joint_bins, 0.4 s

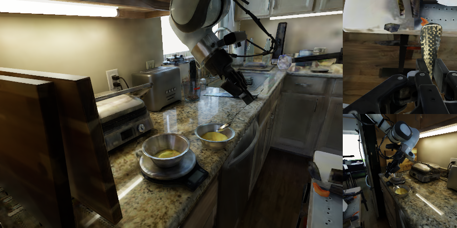R joints 16 4 -27 -125 -8 87 -11, 330 -107 187, -69 -4 -72, -4 100 -2, 15. Camera 197 450 374, 56 -73 -39, -81 -59 -6

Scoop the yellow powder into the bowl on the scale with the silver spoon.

128 141 128 128 132 137 127 0
